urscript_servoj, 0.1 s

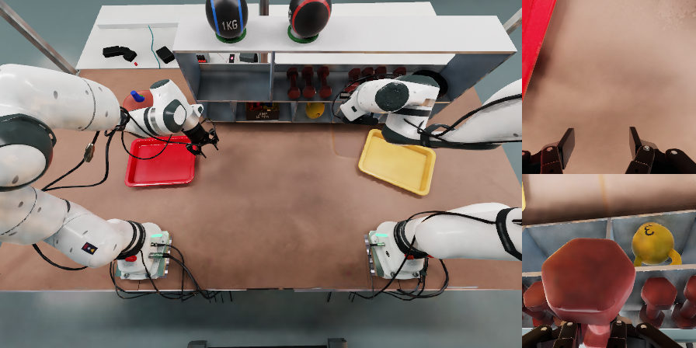R joints 14 -11 6 -144 -69 158 -91, 534 -347 279, 66 -12 -74, 13 99 -4, 27. L joints -28 8 0 -140 -30 140 -36, 375 259 101, -21 -27 -94, 54 -83 12, 63. Camera -46 20 935, 35 1 -94, 0 -100 -1
servoj([0.2493, -0.1929, 0.1041, -2.5062, -1.2062, 2.7622, -1.5874]) # right
rq_move(176) # right
servoj([-0.4940, 0.1423, -0.0075, -2.4369, -0.5229, 2.4460, -0.6238]) # left
rq_move(73) # left

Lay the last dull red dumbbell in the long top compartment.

servoj([0.2104, 0.0316, 0.0803, -2.2896, -1.3176, 2.8449, -1.6449]) # right
rq_move(255) # right
